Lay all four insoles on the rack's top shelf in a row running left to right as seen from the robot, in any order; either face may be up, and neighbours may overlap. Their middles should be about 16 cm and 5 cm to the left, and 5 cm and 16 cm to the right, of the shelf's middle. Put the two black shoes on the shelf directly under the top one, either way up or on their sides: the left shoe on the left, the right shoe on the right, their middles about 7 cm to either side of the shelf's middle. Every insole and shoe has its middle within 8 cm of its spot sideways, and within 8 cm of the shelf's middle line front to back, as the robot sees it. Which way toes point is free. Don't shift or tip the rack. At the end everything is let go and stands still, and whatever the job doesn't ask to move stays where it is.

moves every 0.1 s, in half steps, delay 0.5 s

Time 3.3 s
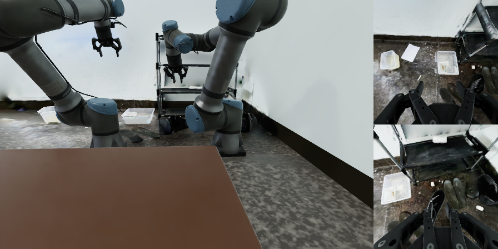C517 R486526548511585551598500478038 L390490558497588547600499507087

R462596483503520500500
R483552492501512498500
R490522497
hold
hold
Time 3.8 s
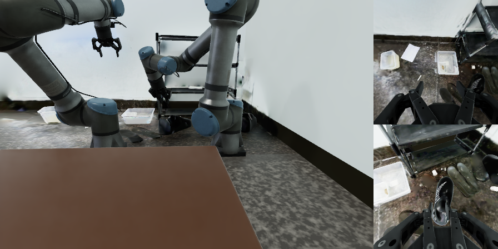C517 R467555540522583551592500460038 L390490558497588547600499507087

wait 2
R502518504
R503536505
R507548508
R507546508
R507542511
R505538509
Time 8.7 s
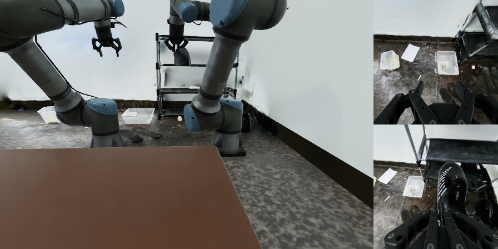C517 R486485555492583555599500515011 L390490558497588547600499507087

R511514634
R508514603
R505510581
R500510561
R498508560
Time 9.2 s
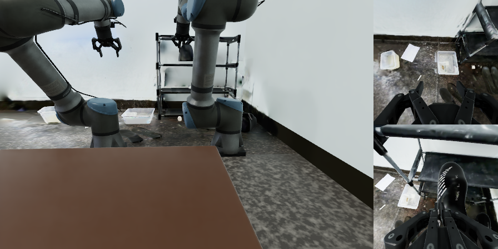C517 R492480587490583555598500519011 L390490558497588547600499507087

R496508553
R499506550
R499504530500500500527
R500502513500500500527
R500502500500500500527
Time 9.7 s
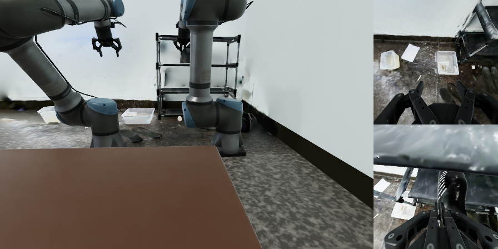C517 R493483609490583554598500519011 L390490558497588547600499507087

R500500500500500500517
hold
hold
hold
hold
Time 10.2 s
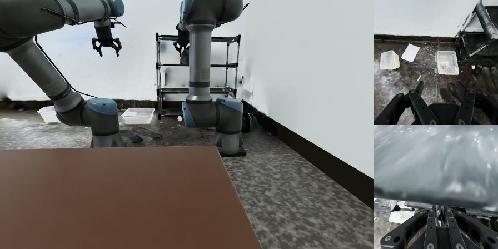C517 R492485616490583555598500518028 L390490558497588547600499507087

R502472491
R505446481
R507426462
R510428449
R521448412
R530468381
R554504364500504500500
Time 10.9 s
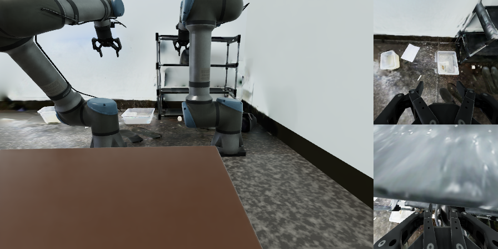C517 R492482615490583554598500518038 L390490558497588547600499507087

R567526370500506500500
R589560394497512500500
R597578413496516499500
R605596438494520501500
R606600446496518499500
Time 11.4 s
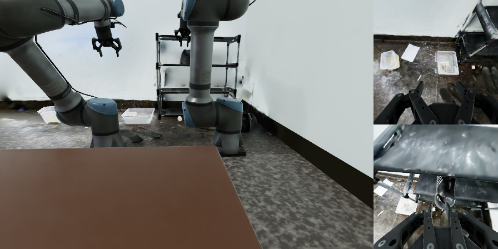C517 R497470597490583555598500518038 L390490558497588547600499507087

R606604454496518499500
R607604452496516499500
R604604452497516500500
R606604454497516500500
R602608455497516500500
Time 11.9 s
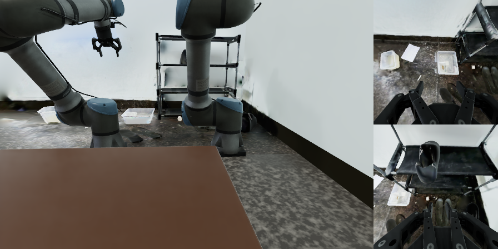C517 R518486575496585553600500507038 L390490558497588547600499507087

R602608455494516501500
R596612456494514501500
R595614458496516499500
R591622460497516500500
R588624460497518500500
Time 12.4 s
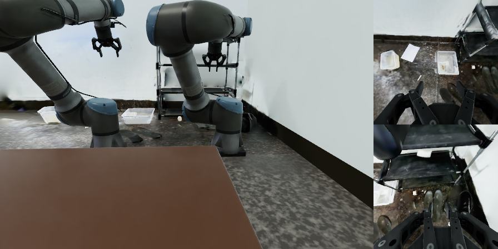C517 R542510564503586550600500494038 L390490558497588547600499507087

R580628464496518502500
R573628466494520501500
R555614475494518501500
R542596479496516502500
R520554491499508502500
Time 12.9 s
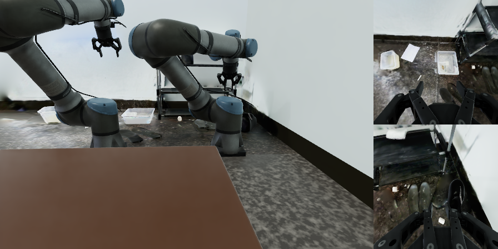C517 R565537554509588546598500481038 L390490558497588547600499507087

R509524495
hold
hold
hold
hold
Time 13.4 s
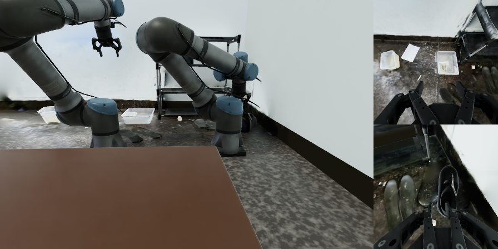C517 R578562548514590542595500468038 L390490558497588547600499507087

R502518504
R505536509
R506548512
R506546512
R504542511
R503538510
R501536508
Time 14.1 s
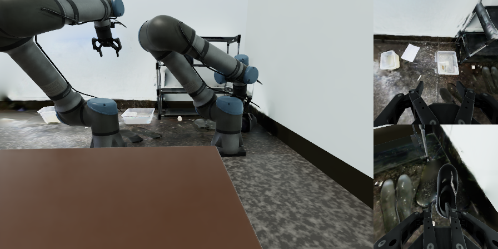C517 R579566548515590542594500467038 L390490558497588547600499507087

R501536508
R501536508
R501532508
R501520506
R499508502
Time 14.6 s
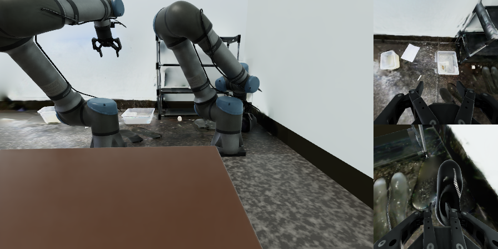C517 R581575551515590542594500467038 L390490558497588547600499507087

R500502500500500500462
R498502499499500502462
R500502500499500502463
R500500500500500500479
R502500501501500498489
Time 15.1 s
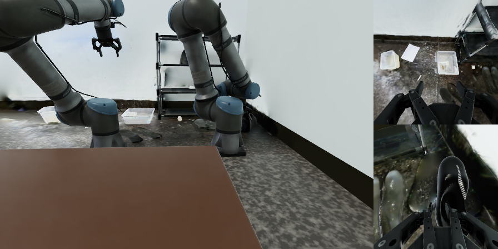C517 R581582553515590542594500467038 L390490558497588547600499507087

R500500500500500500489
R498480499499500502489
R498458499
R493420492
R488400486
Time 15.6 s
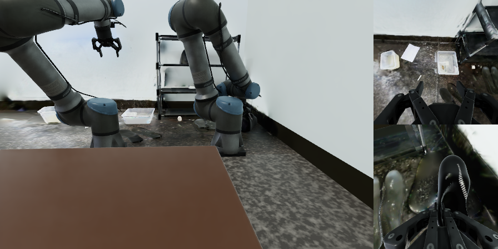C517 R581582553514590542594500467011 L390490558497588547600499507087

R483394479
R483404479
R490444487
R498474496
hold
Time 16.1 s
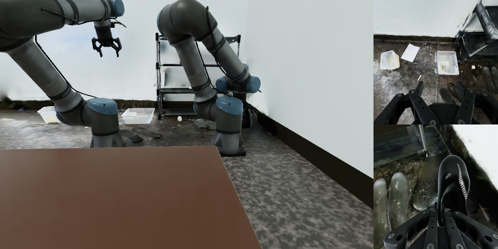C517 R580573552513590541594501467011 L390490558497588547600499507087

hold
hold
R489472501501496498490
R479444501504490498490
R460400502505482497490
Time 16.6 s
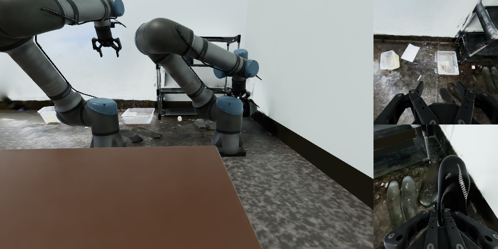C517 R577558548514590541594501467011 L390490558497588547600499507087

R452380503507478498490
R443360504507476498490
R443360504507476498490
R443360504507476498490
R443360504506474499490
R442360505507474501490
R443362508507472501490
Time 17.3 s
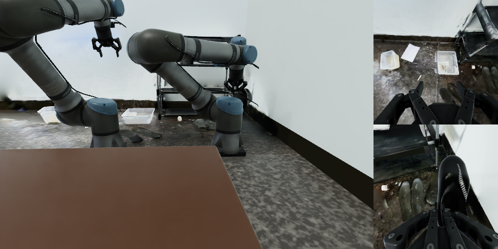C517 R570540549510589545597500478011 L390490558497588547600499507087

R439368526508472499490
R434374542508468499490
R432394573507474501490
R434410593504480501490
R438444620502490501490
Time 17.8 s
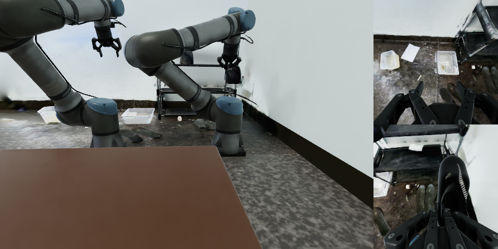C517 R557508550501586551600500498011 L390490558497588547600499507087

R443464631
R451494642
R455506643
R463518637
R465518631
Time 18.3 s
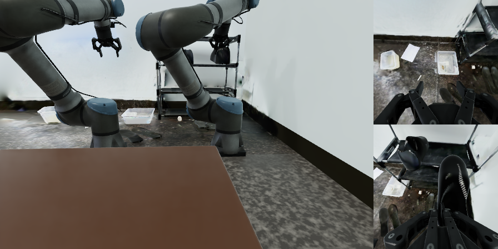C517 R542482564490583555598500518011 L390490558497588547600499507087

R478516602
R484512579
R491510559
R492510558
R495510552
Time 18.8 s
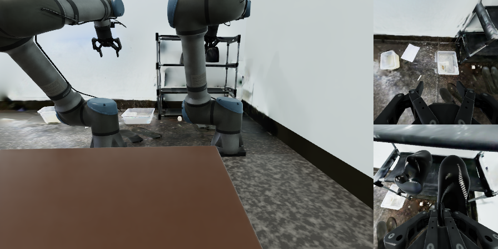C517 R532481596490583555598500519011 L390490558497588547600499507087

R496508548
R496504530500500500528
R500502513500500500528
R499500502500500500528
R500502500500500500517
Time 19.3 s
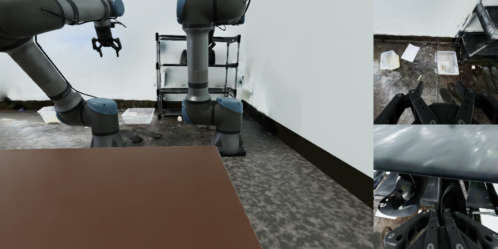C517 R529485613490583555598500519011 L390490558497588547600499507087

hold
hold
hold
hold
R500474490 L509516489496516499494
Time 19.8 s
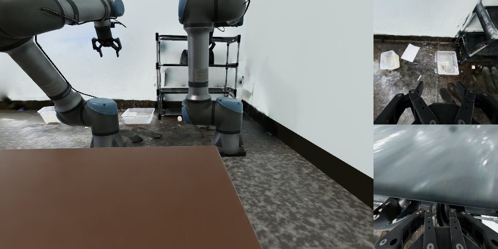C517 R528485618490583555598500519036 L390490558497588547600499507087

R503446480 L516532480492530501494
R507424462 L529556464486552502494
R510426452 L534568458485562503500
R515444413 L540580450481570505500
R522460382 L541582448482572506500
R523486355500502500540 L545588444484574508500
R520502352500502500540 L544594441487576510500
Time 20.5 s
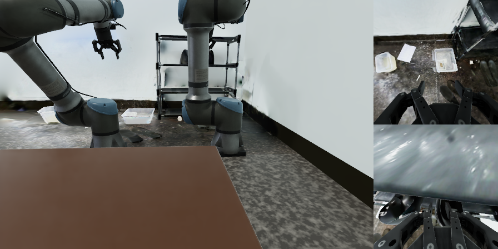C517 R529480616490583554598500519039 L392494556503590544600500494082

R505560381494502498540 L547600440490576510500
R493606415491502495529 L546600442493576509500
R485642445489504494516 L545598444496576505500
R486642450491504495500 L542596447499578502500
R487646459492502497500 L538594451501578496500
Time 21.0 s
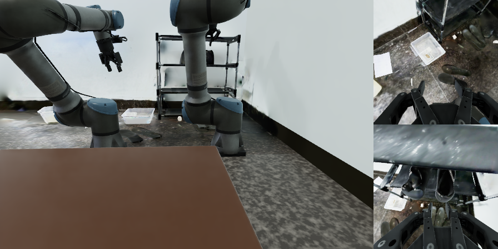C517 R533470592490583555598500518045 L401513544518595525581500441081

R487648462494502498500 L537592453501578493500
R487648464496502499500 L534590458500576487500
R489648466494502498500 L532588459500576484500
R489648469 L527584466497572478500
R489650469495500496500 L526580467494572475500
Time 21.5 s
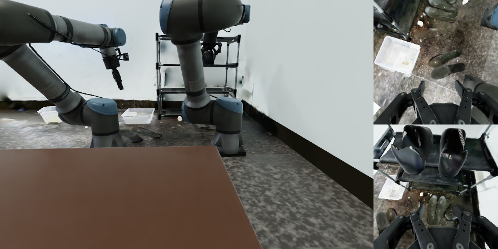C517 R531496574494587549599498516081 L412536531524597508532500405081

R489650469494502498500 L521576471487570472500
R489650469492502497500 L521574471484570472500
R488648470492502497500 L517570475480566471500
R488648470492502497500 L515564478478564473500
R491626475494502498500 L510552485477554477500
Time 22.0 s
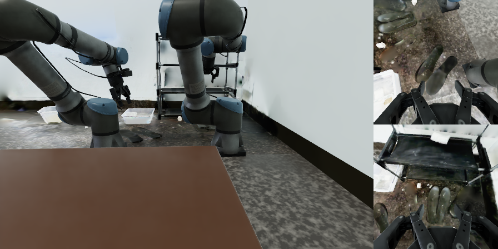C517 R528531566496589545599497515081 L419556522535593489472500404081

R493604479 L507542488481544482500
R496554489 L504522495489524491500
R498524493 L501510498495510496500
hold
hold
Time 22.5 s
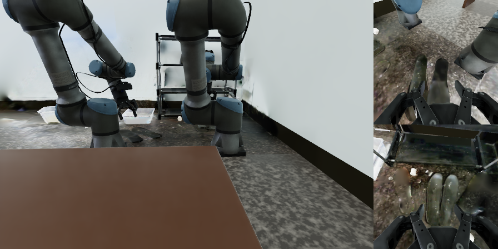C517 R526565560499591541599495513081 L423572516540580455426499433081

hold
hold
R499512504498502499500 L507510491
R498526509 L513520480
R497538510 L522534466
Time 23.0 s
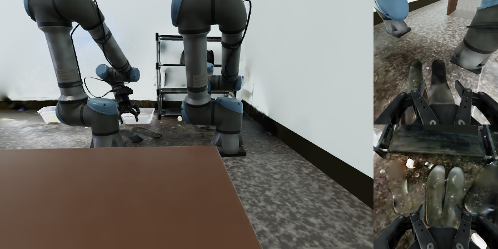C517 R525575557499592540599495513081 L424576515537574444417500445081

R497540510 L525538461
R497540510 L524540463
R498540509 L522538466
R498534506 L514534476
R498530503 L511530483
R498524503 L506528489
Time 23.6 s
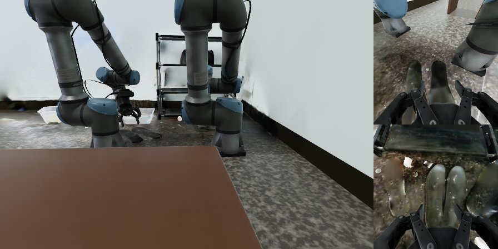C517 R525580559500592540599495512081 L426580511537574444417500444081

R498524503 L505528491
R499514502 L502518494
R500508500 L501506498
hold
hold
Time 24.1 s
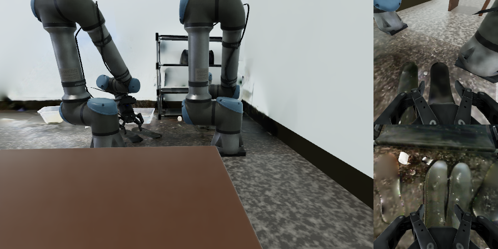C517 R525588561500592539599495512081 L430588505537574444417500444081

hold
hold
R500506500 L501506498
R499510502 L501512498
R499514502 L500516497
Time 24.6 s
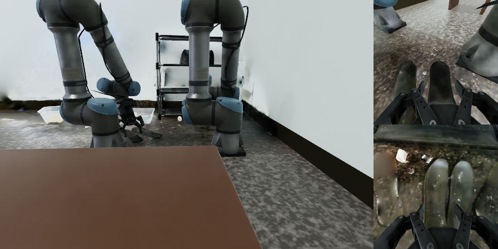C517 R525590561500592539599495512081 L431591504537574444417500444081

R499512502 L500514497
R500508500 L500508497
L500504497
R500500500500500500463 L500502497500500500463
R500500500500500500463 L498502499500500500463
R500500500500500500464 L498502499500500500464
R500500500500500500478 L498502499500500500479
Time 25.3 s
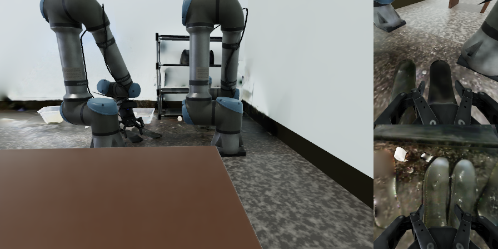C517 R525592562500592539599495512081 L431593504537574444417500445081

R500500500500500500478 L498502499500500500480
R500500500500500500478 L500502500500500500480
R500480500 L498480499500500500480
R500462500 L498460499
R500422503 L500424500
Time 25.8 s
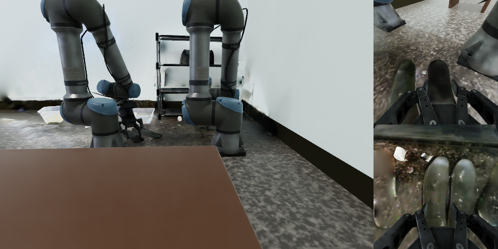C517 R525592561500592539599495512066 L431593504537574444417500445064

R500402503 L502404501
R500390503 L500396503
R500402500 L499404502
R500440500 L500444500
R500474503 L500476500
R500500500
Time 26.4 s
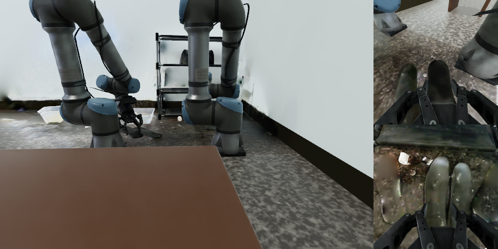C517 R525584561500592539599495512066 L431584504537574444417500445064

hold
hold
hold
hold
R502476491 L506474512502490501490
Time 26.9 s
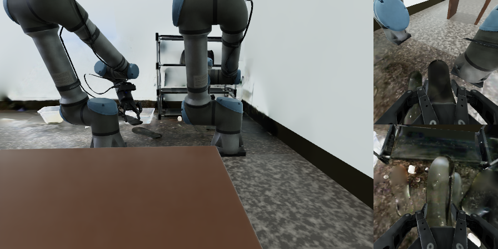C517 R525569561500592539599495512066 L431570504537574444417500445064

R503450480 L510448526503482502490
R506412469 L520406546506470505490
R508396461 L523386554508464506490
R509378459502500501490 L527370562508458509490
R509376459 L527370562508456509490
R509370463 L529368564507456511490
R509370463502500501490 L527366562507458508490
R509368469 L527368562504458508490
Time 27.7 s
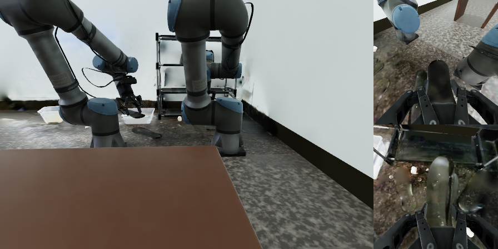C517 R525559557500592539599495512066 L433559509542576451425500434064

R508368473 L526368564504458508490
R508368481502498501490 L527368562503456510490
R508366483 L527366562504458508490
R507366491 L527368562502458507490
R507366495 L527368562501458506490
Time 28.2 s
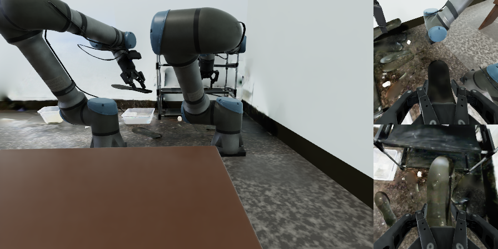C517 R527530548499592540599496512066 L440528524550582472451500413064

R506368505500500503490 L526370564501456506490
R507368511 L526370564499456504490
R505370522 L527374570500456503490
R505370529 L530376575499454502490
R505376545502500501490 L531382586500452500490
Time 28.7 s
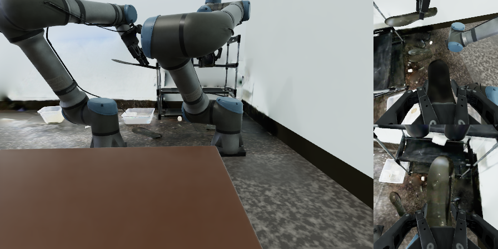C517 R529499544498591540599496513066 L446497538551586492484500401064

R505380558 L534388593500452500490
R505396578 L534400606501450498490
R504406592502498501490 L537408611501448498490
R504428608 L536422623501448496490
R502438616 L538432627504448495490
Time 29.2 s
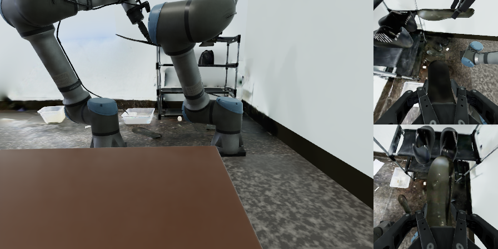C517 R530468548497591541599497513066 L452468554549587510520500402064

R502458626 L537450637505448494490
R502468629500500503490 L538460639507448495490
R503484632 L537476644508452493490
R501490634 L537484644508452493490
R500502635 L537498647509454495490
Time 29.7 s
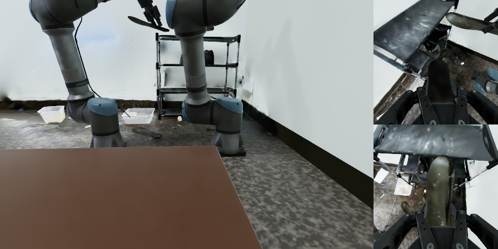C517 R532446568496591542599498514066 L460446580542586529557500418064

R500506635502498501490 L536506648509454495490
R499514630 L534514647511456496490
R499514627 L534516647511456496490
R499520614 L534518634511460496490
R499522601 L530520623510464497490
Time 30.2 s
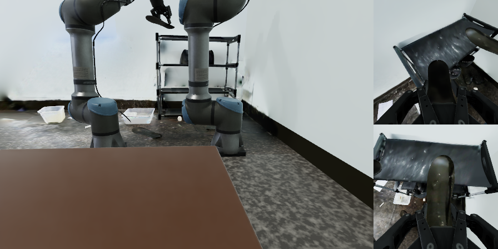C517 R532440598495590542599499514066 L468438612530582549585500447064

R499530568 L520530585507474498490
R500534546 L512538556504484501490
R499536520 L505542522503494500490
R498536512 L504538511
R499524502500500500518 L503528502500500500519
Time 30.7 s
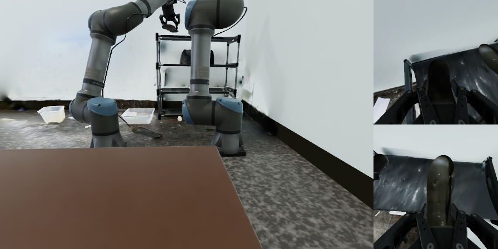C517 R532443627494590543599500515066 L476441645513576564598500479064

R498508499502500501518 L500508500500500500519
R498498499502500501518 L500500500500500500519
R498498499500500500511 L500500500500500500512
hold
hold
